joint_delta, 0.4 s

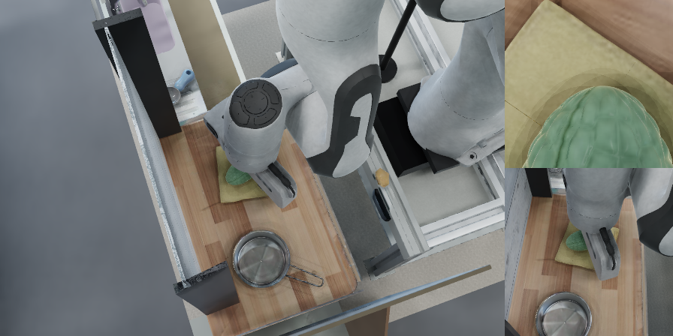R joints -8 23 -2 -157 -21 182 35, 374 -34 15, 3 -1 -100, 37 -93 2, 64. Camera 467 253 980, -10 -28 -95, -94 33 0

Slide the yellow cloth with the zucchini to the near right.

R431487473450414519376501
